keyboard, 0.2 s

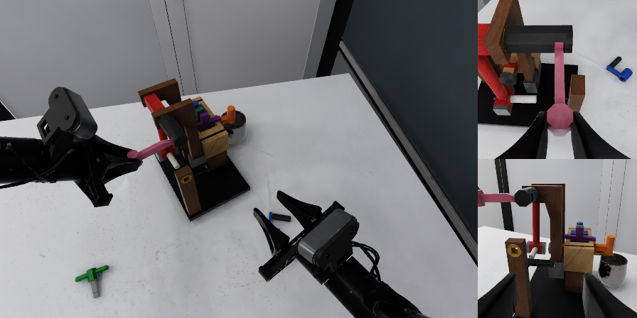R 53 427 209, -64 5 77, 77 0 64, 44. L -181 390 276, 64 63 45, 58 0 -82, 18. Camera 646, 0 81 58, 100 0 0

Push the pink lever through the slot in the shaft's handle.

L> d6 w4 e1 j1 x18
